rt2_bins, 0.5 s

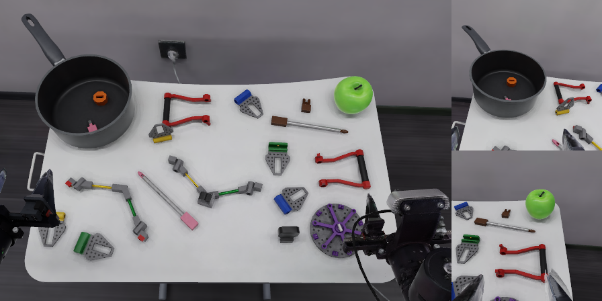R 238 -278 182, 93 7 -36, 7 -100 0, 44. L 259 279 226, 95 -14 -29, -9 -98 19, 72. Camera 19 -13 841, 42 -2 -91, 0 -100 2

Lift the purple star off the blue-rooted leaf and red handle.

0 120 135 102 114 193 140 180 167 104 143 112 200 126 47
